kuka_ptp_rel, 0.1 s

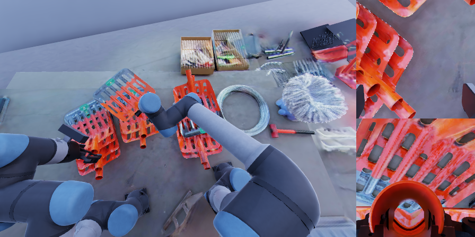R joints -156 -78 104 -144 -85 171, 527 97 248, 39 26 -88, -56 83 0, 26. L joints -198 -117 111 -85 -90 25, 330 340 356, 2 0 -100, -68 -73 -2, 85. Camera 209 -26 897, 29 -8 -95, -27 -96 0

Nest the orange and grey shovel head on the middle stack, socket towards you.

R: PTP_REL {A1 0.78, A2 0.54, A3 0.04, A4 -0.76, A5 -1.06, A6 2.31}
R: GRIP(0.0)
